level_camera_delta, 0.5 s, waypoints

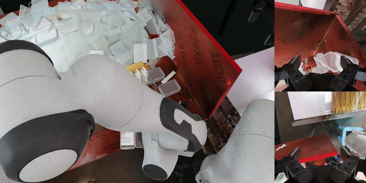R 347 470 484, 0 100 -1, 22 -1 -97, 85. L 171 804 388, 38 49 78, -20 87 -45, 85. Camera 900, 0 86 52, 100 0 0

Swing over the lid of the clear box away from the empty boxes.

R500500500500500500500 L391512417493460504499
